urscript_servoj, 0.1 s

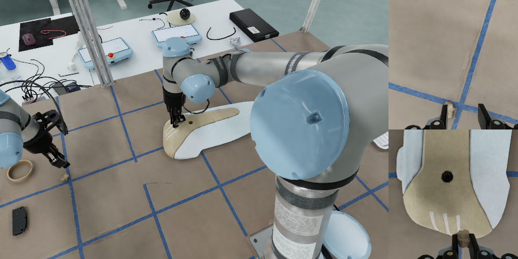R joints 95 -73 103 -122 -86 94, 554 -174 125, 0 7 -100, -100 0 0, 17. L joints -88 -108 -106 -56 81 73, 566 221 108, 0 -16 -99, -95 -31 5, 40. Camera -3 1 828, 56 -26 -79, -41 -91 0
servoj([1.6503, -1.2772, 1.8049, -2.1230, -1.4968, 1.6460]) # right
rq_move(207) # right
servoj([-1.5426, -1.8906, -1.8437, -0.9729, 1.4177, 1.2793]) # left
rq_move(141) # left

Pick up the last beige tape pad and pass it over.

servoj([1.6558, -1.2425, 1.8320, -2.1791, -1.5674, 1.6513]) # right
rq_move(255) # right
servoj([-1.5344, -1.9519, -1.8843, -0.8675, 1.5769, 1.2082]) # left
rq_move(142) # left
